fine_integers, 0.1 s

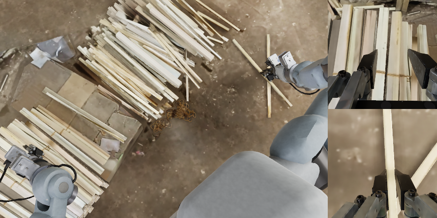R 268 -650 20, 47 -4 -88, -9 -100 0, 11. L 536 303 374, 69 21 -69, 30 -95 1, 41. Camera 117 66 1437, 21 -18 -96, -65 -76 0
26843,-65032,1978,30226,-1402,7559,1142,53632,30307,37423,-27619,-4265,-11751,4072

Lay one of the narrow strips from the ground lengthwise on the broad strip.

26875,-65114,2053,30204,-1396,7580,0,53638,30294,37408,-27618,-4265,-11753,4122
